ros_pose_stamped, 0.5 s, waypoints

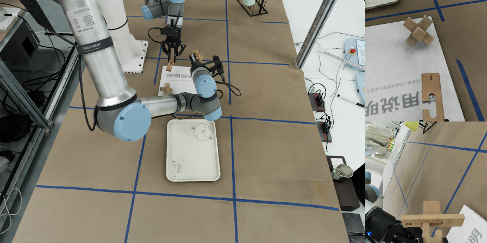R 408 -211 165, -16 89 -43, 40 -34 -85, 28. L 286 -92 71, -7 -49 -87, -98 21 -4, 28. Camera 409 -1138 998, -4 57 -82, 100 6 0
right_pose: {position: {x: 0.4083, y: -0.2110, z: 0.1654}, orientation: {x: -0.818, y: -0.218, z: -0.046, w: 0.531}}
right_gripper: {position: 0.0277}
left_pose: {position: {x: 0.2864, y: -0.0916, z: 0.0710}, orientation: {x: 0.605, y: -0.754, z: 0.175, w: 0.185}}
left_gripper: {position: 0.0279}

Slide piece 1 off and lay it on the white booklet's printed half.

right_pose: {position: {x: 0.4100, y: -0.2174, z: 0.1638}, orientation: {x: -0.815, y: -0.228, z: -0.041, w: 0.531}}
right_gripper: {position: 0.0000}
left_pose: {position: {x: 0.2749, y: -0.0925, z: 0.0693}, orientation: {x: 0.584, y: -0.779, z: 0.149, w: 0.174}}
left_gripper: {position: 0.0000}
